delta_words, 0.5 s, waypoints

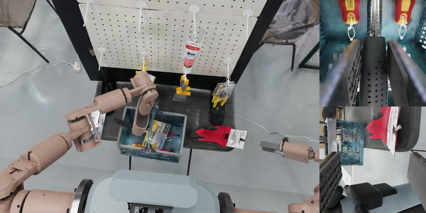R 490 1276 357, -83 45 33, 46 89 -3, 60. L -96 1289 449, -23 97 -4, -12 -7 -99, 21. Camera 1422, 1 92 40, 100 -1 0

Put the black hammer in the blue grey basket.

R right 1 tipaway 0 open 1 L right 1 near 1 tipnear 1 tipright 1 open 25
